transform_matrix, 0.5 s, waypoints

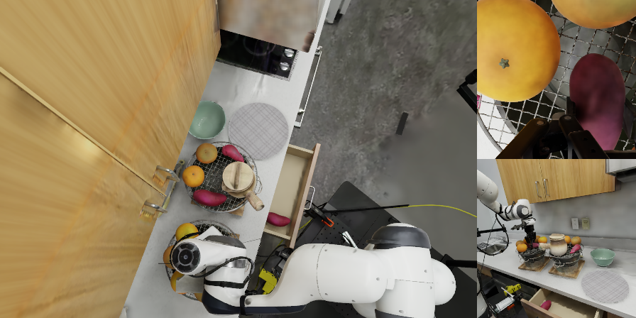R 428 297 375, -3 -3 -100, 77 63 -4, 42. Camera 353 220 1510, 18 -20 -96, -76 -65 0
matrix: -0.635 0.772 -0.030 0.428 0.772 0.635 -0.025 0.297 -0.001 -0.039 -0.999 0.375; gripper: 0.042

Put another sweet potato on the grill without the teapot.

matrix: -0.637 0.771 -0.032 0.430 0.771 0.636 -0.023 0.297 0.003 -0.040 -0.999 0.376; gripper: 0.002
